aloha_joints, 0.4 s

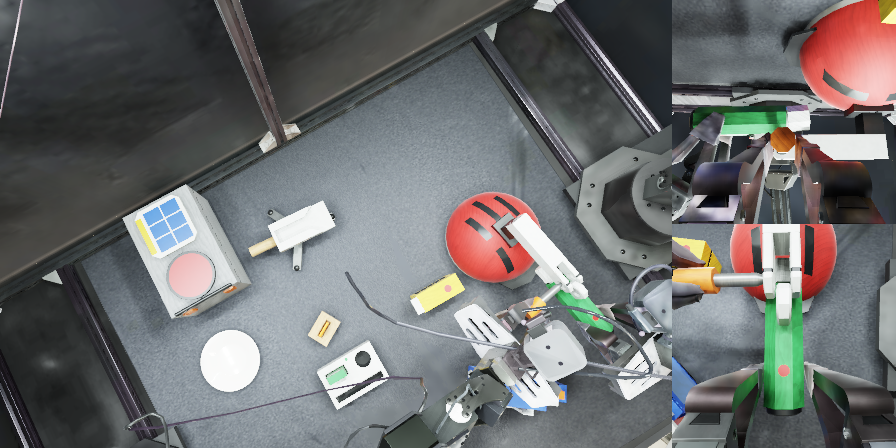R joints 45 -7 39 -25 79 138, -83 -251 110, 51 7 -86, 11 -99 -2, 31. L joints -6 29 -1 56 12 -65, -22 -173 140, 11 -83 -54, 99 13 1, 16. Camera 131 52 753, 15 -8 -99, -51 -86 0
[-0.100, 0.499, -0.009, 0.974, 0.202, -1.135, 0.29, 0.781, -0.125, 0.678, -0.442, 1.382, 2.412, 0.59]

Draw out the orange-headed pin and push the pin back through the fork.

[-0.102, 0.495, -0.008, 0.973, 0.203, -1.133, 0.00, 0.781, -0.125, 0.678, -0.442, 1.382, 2.412, 0.00]
